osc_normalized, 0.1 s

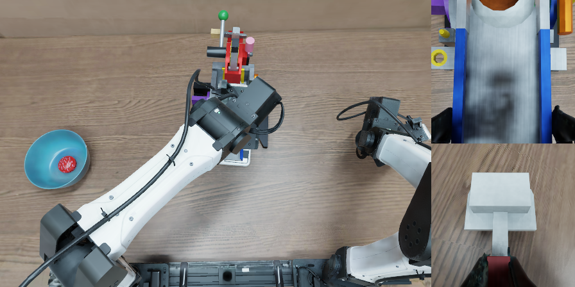R 314 -447 69, 18 -69 -70, -97 -25 0, 12. L 318 -5 199, 42 -5 -91, -10 -100 0, 67. Camera 65 26 792, 35 0 -94, -3 -100 -1

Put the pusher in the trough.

[0.000, 0.000, 0.000, 0.000, 0.000, 0.000, 1.00, 0.006, 0.002, 0.000, 0.000, 0.000, 0.000, 0.42]
